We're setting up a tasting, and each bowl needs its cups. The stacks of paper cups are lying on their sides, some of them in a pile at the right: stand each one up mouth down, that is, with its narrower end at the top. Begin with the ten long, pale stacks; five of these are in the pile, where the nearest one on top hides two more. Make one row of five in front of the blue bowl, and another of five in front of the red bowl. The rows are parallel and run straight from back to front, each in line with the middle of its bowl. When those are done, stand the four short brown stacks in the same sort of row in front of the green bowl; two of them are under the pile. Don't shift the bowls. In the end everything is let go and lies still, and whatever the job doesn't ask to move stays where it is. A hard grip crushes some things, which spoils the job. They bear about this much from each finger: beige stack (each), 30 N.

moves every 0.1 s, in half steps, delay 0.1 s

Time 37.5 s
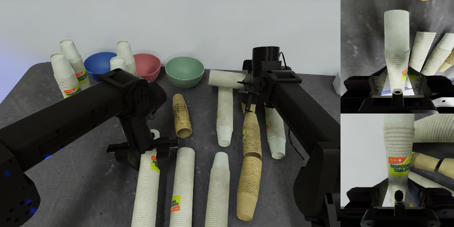C547 R561627403502561579488579440049 L489640328518597482598481497049

R500490502
R500492502
R502494500
R500496500
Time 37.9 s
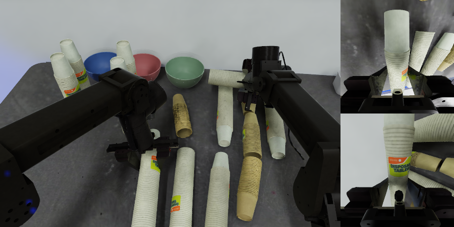C547 R561627403503560580488579441049 L489640328519597483598480496049

hold
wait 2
R490488495500500494490 L496488502502500500490
R479478490497498490490 L490476503506502500490
R456476479494496480490 L477464510516504497490
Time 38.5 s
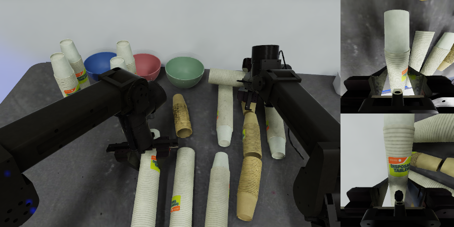C547 R560625402504560580490580441049 L489638328519597483598480496049

R444478472494496474490 L465462515524506496490
R437482467493496468490 L458466521530508496490
R437490465491494467490 L454470526534508495490
R445496462491496465490 L454472524536508493490
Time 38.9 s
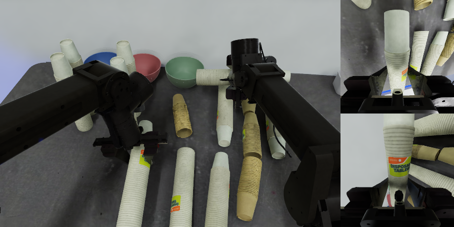C547 R547619397512561579506579439049 L481631328521598496597478488049

R449496460493496464490 L454474524536508493490
R451496460495496466490 L456474526535506491490
R449492462497496466490 L454474530535504491490
R449492464499494466490 L456472532537504491490
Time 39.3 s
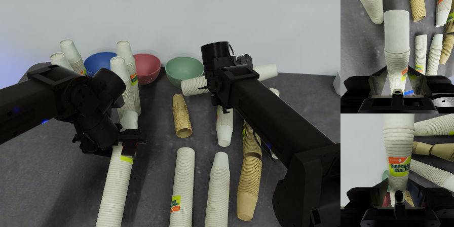C547 R536618390521559578525573437049 L471626330527595514595476480049

R449494462499494466490 L456470532537504491490
R449494462501494466490 L459470533537504489490
R451496462503494466490 L459468535537502489490
R449496462505494465490 L461466539537502487490
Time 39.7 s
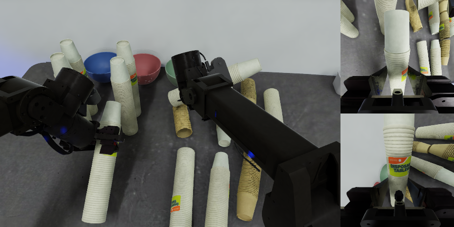C547 R524617382528554580543567440049 L462622333532589532593476474049

R447496462505494463490 L461464541539504485490
R447498462505494463490 L463466543539506485490
R447500462505492463490 L465464543539506485490
R449502462505492463490 L466464547539506485490
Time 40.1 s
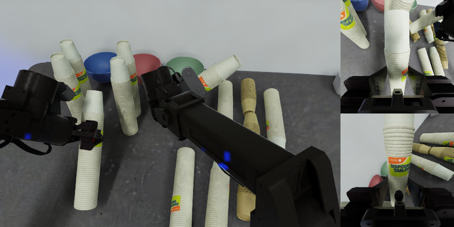C547 R512617375533544583561558445049 L454618338540578548591474467049

R447502462507492461490 L466464547539508485490
R447504462507492461490 L470466547539508487490
R447506462505490461490 L469468545539510487490
R451512464503492464490 L471468542539510489490
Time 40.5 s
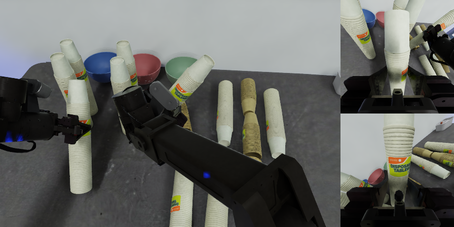C547 R500617368535532588576545453049 L447615345548564560587474459049

R451518466501492464490 L471468542537512489490
R453522468501492464490 L471468540537512491490
R453522468501492464490 L473472538537512491490
R445522470501490464490 L469478541540512493490
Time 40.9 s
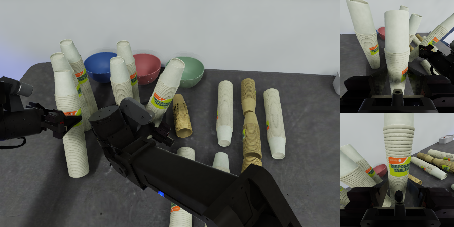C547 R490619361535522591587528459049 L440612351555549568583477449049

R438524473499486464490 L465478543544514494490
R456520481498490474490 L474480532534510497490
R455520490498488478490 L476486528534512499490
R452518498500486478490 L474492530536514499490
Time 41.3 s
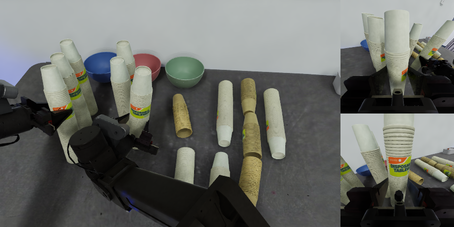C547 R480622357531516594593513467049 L435611357561534572579485440049

R460518499499488484490 L478494524528508500490
R460520501499486486490 L485496517524506502490
R462520507499486490490 L491500515524508502490
R465524509499486492490 L487508515520508500490
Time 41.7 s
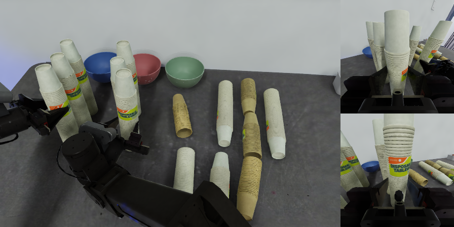C547 R473624357525513596596506474049 L431614360565525572576493435049

R466524507499488492490 L487504513518504501490
R472518506500490494490 L491498511516504501490
R480518506500492496490 L495500508514502501490
R488520505500494496490 L498502506510502501490
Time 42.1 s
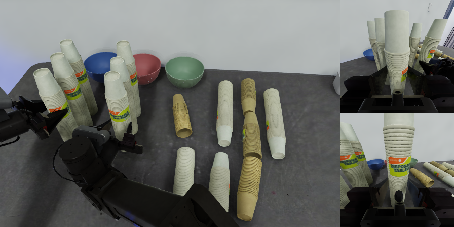C547 R468627358520512597598502479049 L430616362566520572574497433049

R490524505500494498490 L498504504508500501490
R490526505 L496510504
R491524507 L496512506
R493524507498496498490 L494512506
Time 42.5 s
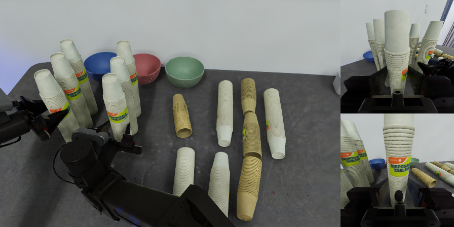C547 R467628359519511598598503481049 L430616362567517572573500432049

R494524502496496496490 L494512504
R496522502496496496490 L492512505
R498522502496496496490 L492512505
R498524502496496496490 L492512505
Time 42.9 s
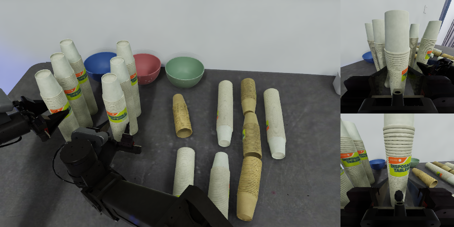C547 R467628359519510598598503481049 L430616362568516572573500431049

R498522502496496496490 L492512505
R498522502496496496490 L492510505
R498520500496496496490 L492510505
R498518500 L494510502
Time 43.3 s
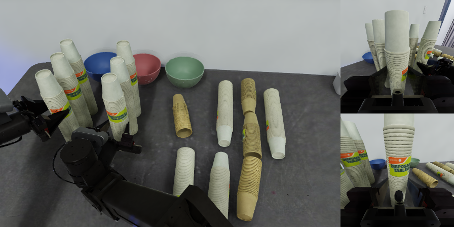C547 R467628359518510598598503481049 L430616362568516572573500431049

R498518500 L494510502
R498518500496498496528 L492510505498496502529
R498518500496498496528 L494510504498496502529
R502510500498500498519 L498504500498500500519
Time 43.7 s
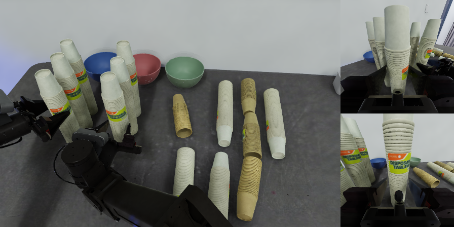C547 R466633359516514598599499484073 L429619363565519574575499434073

R502482500504504504500 L504488498
R502476502504504506500 L504488498
R502480500504504504500 L504488500
R502486500 L502492500
